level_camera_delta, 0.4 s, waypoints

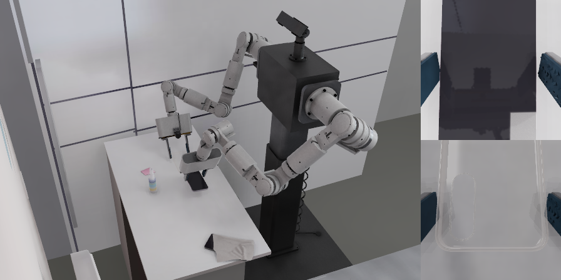R -144 1250 1713, 18 84 -52, -94 -1 -34, 78. L -66 1210 1501, -19 89 41, 93 3 37, 72. Camera 1275, 0 56 83, 100 0 0

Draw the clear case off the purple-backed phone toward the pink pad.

R500502500500500500459 L496519508501500496490
